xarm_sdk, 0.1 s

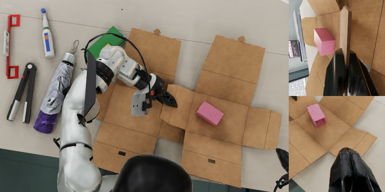R 218 -264 128, 57 58 -59, 71 -70 0, 0. L 265 7 38, -20 -86 -47, -3 49 -87, 3. Camera 77 26 922, 21 7 -98, 33 -95 0
right.set_servo_cartesian([217.9, -264.4, 127.6, 179.7, -54.1, 45.7])
right.set_gripper_position(0)
left.set_servo_cartesian([265.1, 7.0, 38.3, -118.6, -7.5, 170.6])
left.set_gripper_position(27)

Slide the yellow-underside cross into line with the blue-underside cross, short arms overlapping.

right.set_servo_cartesian([218.0, -264.3, 127.6, 179.7, -54.1, 45.6])
left.set_servo_cartesian([252.5, 26.6, 40.4, -118.1, -7.5, 169.5])
left.set_gripper_position(0)
